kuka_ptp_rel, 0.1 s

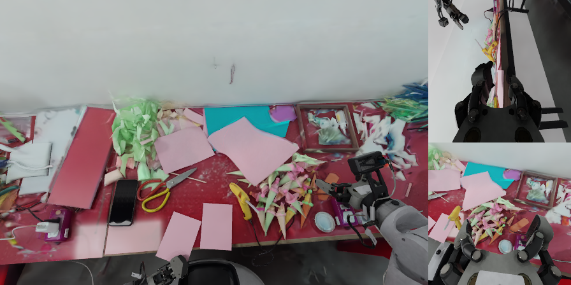R joints -107 -79 124 -133 -52 -29 62, 360 -347 234, 79 21 -57, 26 -97 0, 121. L joints 111 -78 -82 -66 166 49 61, 146 88 9, 44 -90 -6, -13 0 -99, 25. Camera 184 12 800, 44 -4 -89, -4 -100 3

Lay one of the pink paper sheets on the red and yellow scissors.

L: PTP_REL {A1 0.00, A2 0.00, A3 0.00, A4 0.00, A5 -0.05, A6 0.00, A7 0.00}
L: GRIP(21.2)
